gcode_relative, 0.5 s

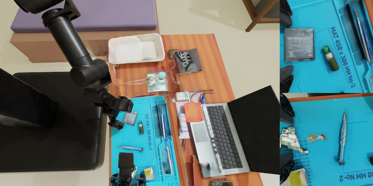R 287 -300 12, 1 16 -99, 100 -6 0, 63. L 274 -35 3, 41 -14 -90, -31 -95 1, 81. Camera 335 -202 714, 1 39 -92, 100 -3 0

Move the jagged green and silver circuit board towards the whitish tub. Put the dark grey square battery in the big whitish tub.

T1 G91 G1 X0.3 Y0.0 Z0.0 A0.2 B0.1 C0.2 S46.5
T2 G91 G1 X-0.2 Y0.3 Z-0.3 A0.2 B-0.1 C-0.1 S61.1
